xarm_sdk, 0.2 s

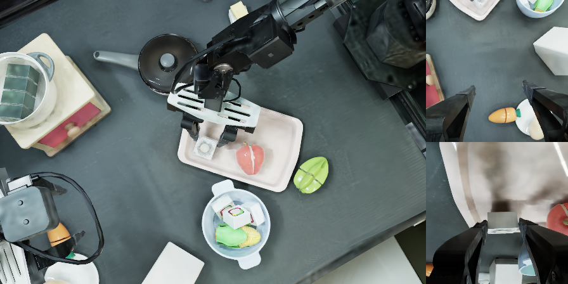R 2 -46 36, -24 24 -94, -72 -69 1, 36. L -21 193 179, -4 -53 -84, -100 8 0, 59. Camera -113 7 723, 15 -8 -98, -48 -88 0
right.set_servo_cartesian([2.0, -45.8, 36.2, 179.3, 19.7, -46.4])
right.set_gripper_position(521)
left.set_servo_cartesian([-21.4, 192.9, 178.5, -179.9, -32.4, -94.9])
left.set_gripper_position(850)

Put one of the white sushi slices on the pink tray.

right.set_gripper_position(742)
left.set_servo_cartesian([-21.2, 193.0, 178.4, -179.9, -32.4, -94.9])
